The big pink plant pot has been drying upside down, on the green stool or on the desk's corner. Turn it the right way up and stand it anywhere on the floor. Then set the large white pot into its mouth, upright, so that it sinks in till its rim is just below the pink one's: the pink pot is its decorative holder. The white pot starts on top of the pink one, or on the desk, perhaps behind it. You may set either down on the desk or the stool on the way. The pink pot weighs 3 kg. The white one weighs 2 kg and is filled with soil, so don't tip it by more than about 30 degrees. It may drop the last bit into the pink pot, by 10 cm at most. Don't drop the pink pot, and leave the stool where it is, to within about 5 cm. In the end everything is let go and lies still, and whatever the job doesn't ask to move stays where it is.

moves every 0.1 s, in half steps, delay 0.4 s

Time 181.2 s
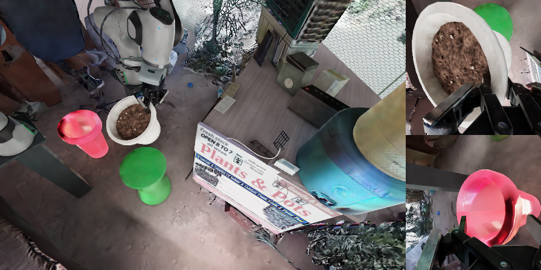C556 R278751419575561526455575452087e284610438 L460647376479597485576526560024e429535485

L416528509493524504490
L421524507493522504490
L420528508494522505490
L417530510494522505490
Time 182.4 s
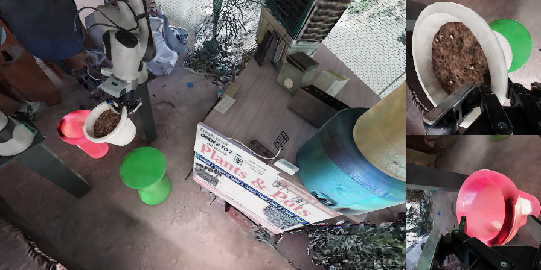C556 R278751419575561526455575452087e284610438 L429667382476597490591526534024e427535482

L427542528498522501490
L433538526498522501490
L431540530498522501490
L430542536498524501490
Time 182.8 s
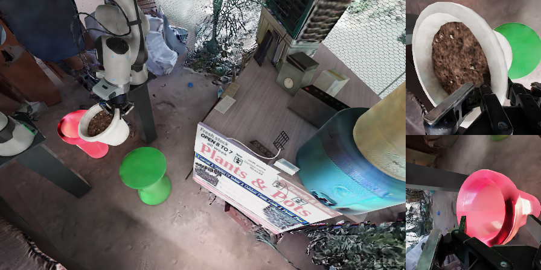C556 R278751419575561526455575452087e284610438 L419675385475596491593526525024e426535478

L436538533498522501490
L434542540498522501490
L433542544500522503490
L441538542500520503490
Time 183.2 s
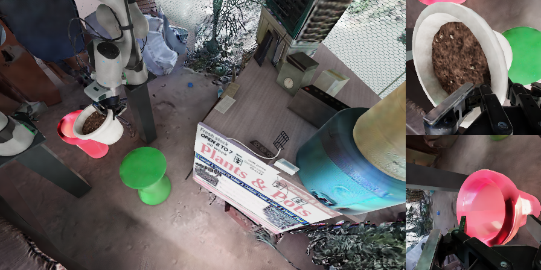C556 R278751419575561526455575452087e284610438 L409681390475597494595526515024e423535474

L438540548500522500490
L438542550500524500490
L444538548500522500490
L442540555500522500490
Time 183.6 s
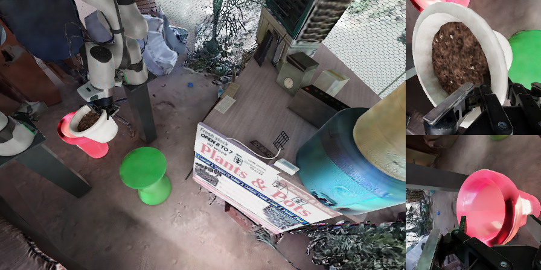C556 R278751419575561526455575452087e284610438 L399687395474596496596527506024e418536469

L443540559500524500490
L449536554500522500490
L445538555500522500490
L442540555500522500490
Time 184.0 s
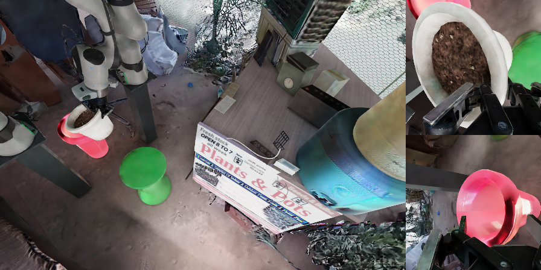C556 R278751419575561526455575452087e284610438 L390693401473596498596526497024e412537465

L448536547498522501490
L442538549500522500490
L442540552500524500490
L450536546500520500490
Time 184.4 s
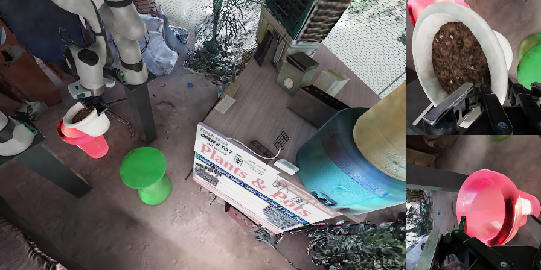C556 R278751419575561526455575452087e284610438 L381699409474596500596526487024e405539462

L446538551500522500490
L443540554502522499490e457526471
L452534549502520499490e465522475
L448536553503520500490
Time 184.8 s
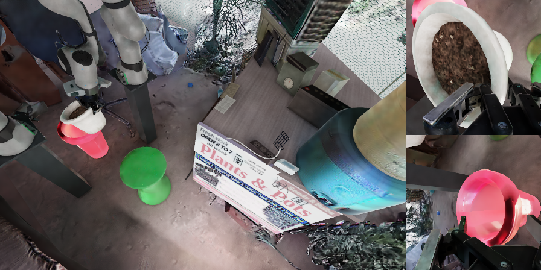C556 R278751419575561526455575452087e284610438 L372704416474596502594526478024e398541459

L446538554503522500490
L460532542501518502490
L454534547502520499490
L448534553502520499490
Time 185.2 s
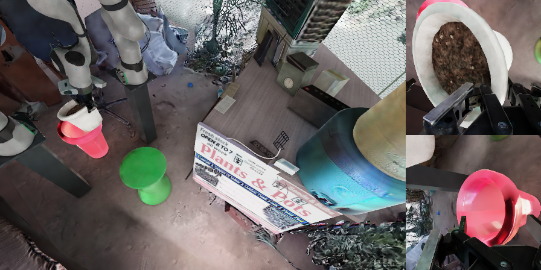C556 R278751419575561526455575452087e284610438 L362708422475597504592525469024e391545456

L458528549502518499490
L450530556503520500490
L444532558503522500490
L461526549502518499490
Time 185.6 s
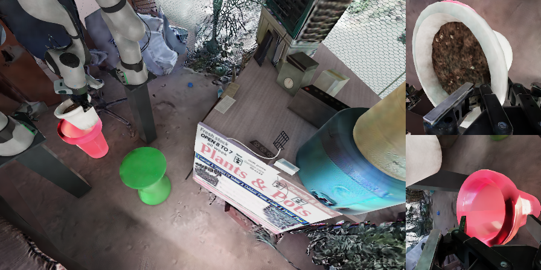C556 R278751419575561526455575452087e284610438 L354713426474596506589526461024e385548454

L453526550502518499490
L448528553503520497490
L439530555503522497490
L433530557503524497490
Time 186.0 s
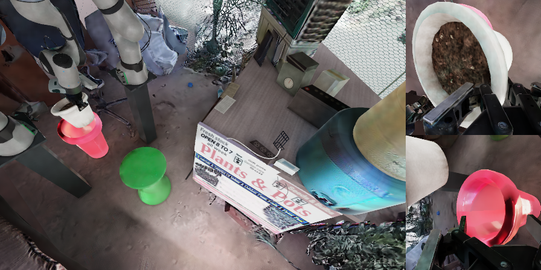C556 R278751419575561526455575452087e284610438 L344716431475596508585526454024e379552453

L429532558503526497490
L433532557505524496490
L458526549505518496490
L466524547505516496490
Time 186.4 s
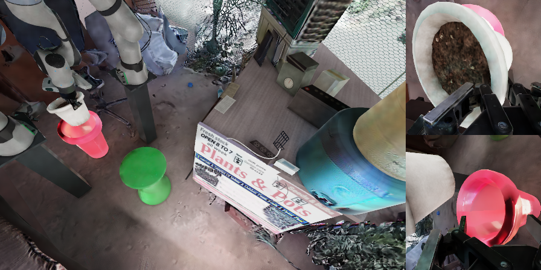C556 R278751419575561526455575452087e284610438 L334720435476596510581526447024e373556453

L475522542505514496490
L478518542505514496490
L483516541506512498490
L487514543506510498490
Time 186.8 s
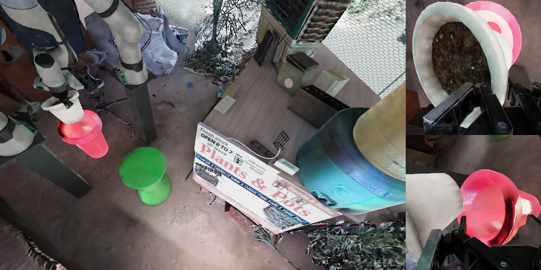C556 R278751419575561526455575452087e284610438 L322723440477597511575525439024e368561453

L491512542506510498490
L497512539506508498490
L498512538506508495490
L500512537506508495490
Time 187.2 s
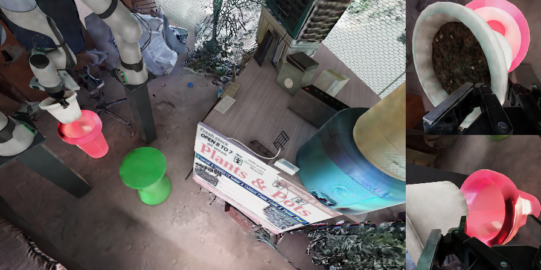C556 R278751419575561526455575452087e284610438 L316725441477597512572525435024e365564454

L501512538506508495490
L504512536505508496490
L510510533505506496490
L515510530505506496490
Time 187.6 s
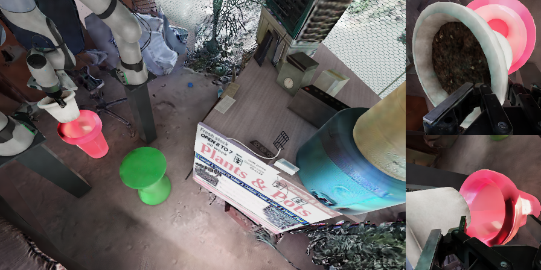C556 R278751419575561526455575452087e284610438 L313726443478597513570525433024e363565454

L519508526506504495490
L521508524507504496490
L522508526507504496490
L522506529507504496490
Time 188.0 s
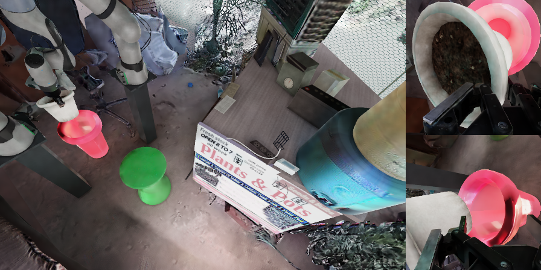C556 R278751419575561526455575452087e284610438 L310726444478597513568525431024e362566455

L521506527507504496490
L518504524506502498490
L516500518
L509496511
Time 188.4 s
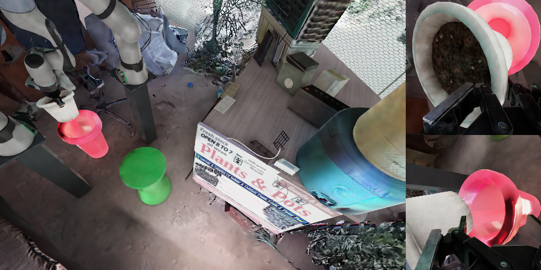C556 R278751419575561526455575452087e284610438 L310727444478597513568525431024e361566455

L501494504
L497492500
L495490497
L496492495
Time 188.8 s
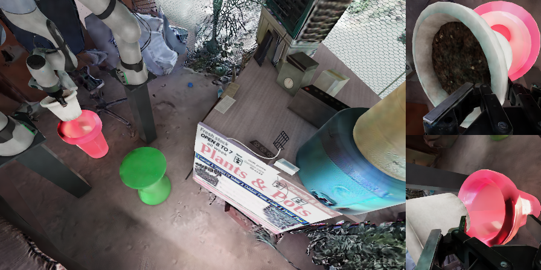C556 R278751419575561526455575452087e284610438 L313728447480597516568525431024e361566455

L496492495
L498492494
L499494496
hold
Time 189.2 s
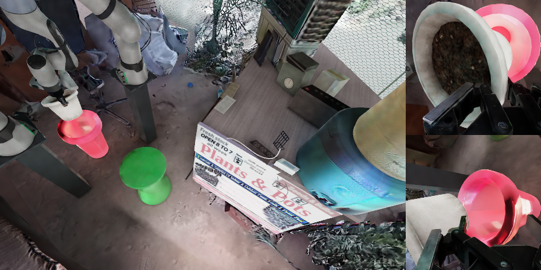C556 R278751419575561526455575452087e284610438 L313728448481597516568525431024e361566455

hold
L503502503
L503502503
L503502503
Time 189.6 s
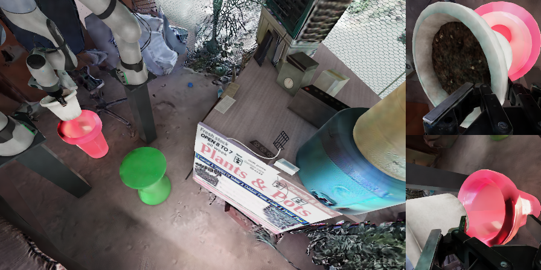C556 R278751419575561526455575452087e284610438 L312727447479597516568526432024e362566455

hold
hold
hold
hold
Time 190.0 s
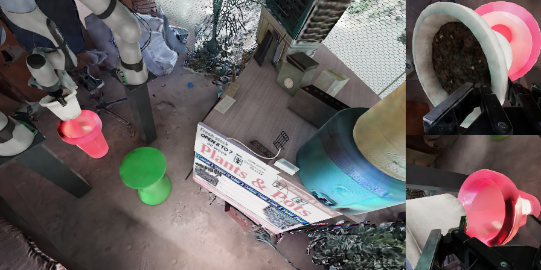C556 R278751419575561526455575452087e284610438 L312727448479596516568526432024e362565455

hold
L502524499
L502546496
L502568496
L496590493
L492604488
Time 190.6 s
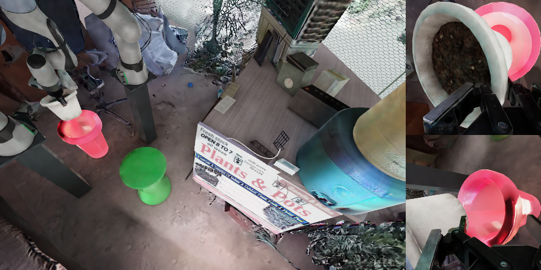C556 R278751419575561526455575452087e284610438 L313727448479597516568526431024e362566455

L490610485501498502490
L491612484
L494610484
L500604482501498502490
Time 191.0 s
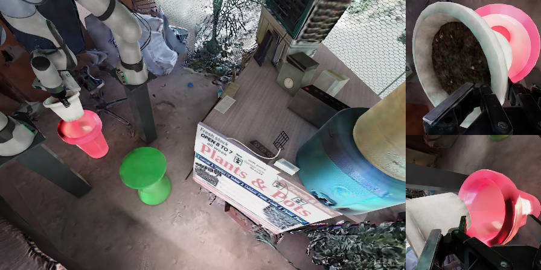C556 R278751419575561526455575452087e284610438 L315732448479597516567526430024e360570452

L506598482
L514590483503500500490
L520584480
L527582479
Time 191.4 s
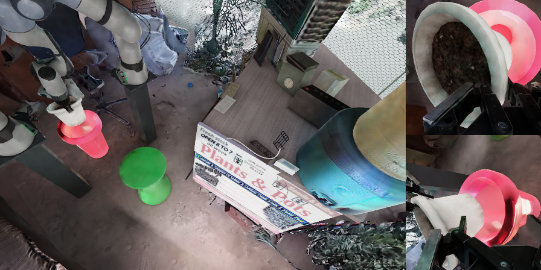C556 R278751419575561526455575452087e284610438 L314744447478596516567527431024e355581448

L532582478504500499490
L534582479
L537584479506502500490
L537580482507502502490
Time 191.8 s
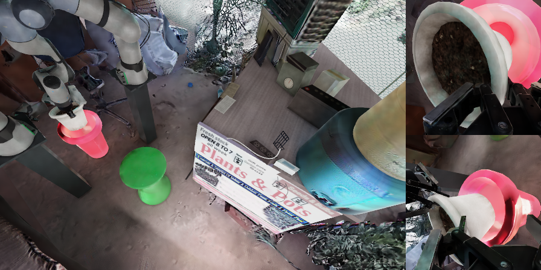C556 R278751419575561526455575452087e284610438 L313754445476596517567529432024e351589448

L537576484508502503490
L538572486512502505490
L538566489514502507490
L537556494511502504490
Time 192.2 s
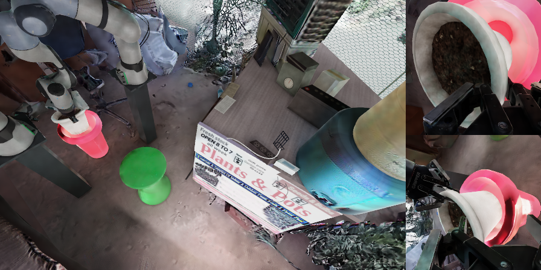C556 R278751419575561526455575452087e284610438 L315761442474595518567531432024e350595446

L539552496513504502490
L540550500511504501490
L539550506513504502490
L539548509511504501490
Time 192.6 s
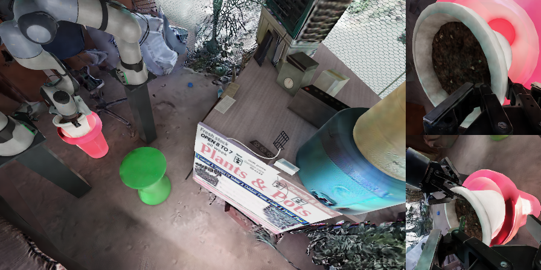C556 R278751419575561526455575452087e284610438 L315767439470593521566536434024e351601442

L540548510511504501490
L542548512514506501490
L543550511514506501490
L543546513514504501490
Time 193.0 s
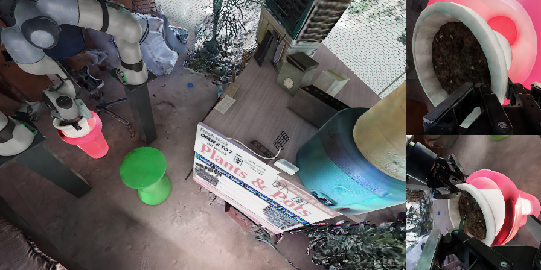C556 R278751419575561526455575452087e284610438 L316770437467592523565540435024e352603439

L543542513512502498490
L541538517510502497490
L538534520510504497490
L538532523510504497490
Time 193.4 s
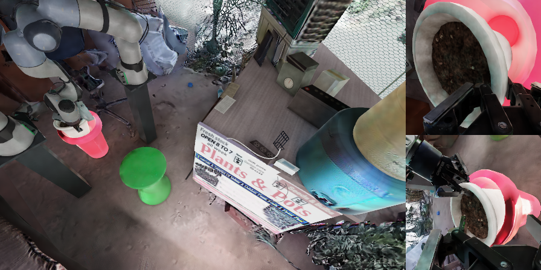C556 R278751419575561526455575452087e284610438 L316772436465590526563543435024e353605437

L538530523510504497490
L537528521510502497490
L531522515507502496490
L518512509
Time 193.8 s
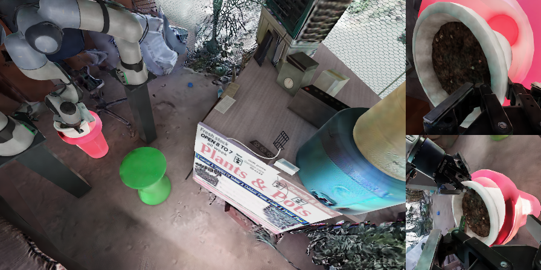C556 R278751419575561526455575452087e284610438 L317773435465590526563544436024e354607436

hold
L492492497
L488490495
L490490498
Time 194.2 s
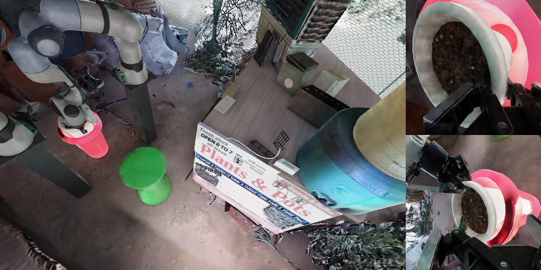C556 R278751419575561526455575452087e284610438 L322777438467589531563545437024e354610435

L496490501
L501492504
L504494507
L505494509
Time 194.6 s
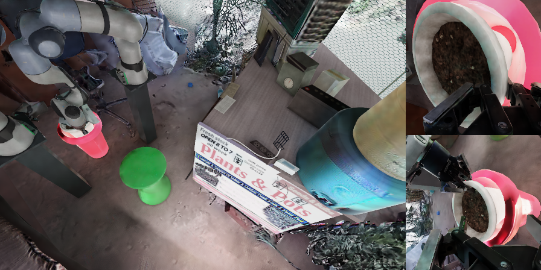C556 R278751419575561526455575452087e284610438 L321778437466589531563546437024e354611435

L505494509
L505494506
L504496505
L503496503
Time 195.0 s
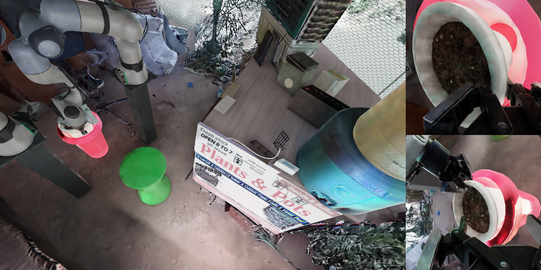C556 R278751419575561526455575452087e284610438 L321777437466589531563546437024e354610435

hold
hold
hold
hold
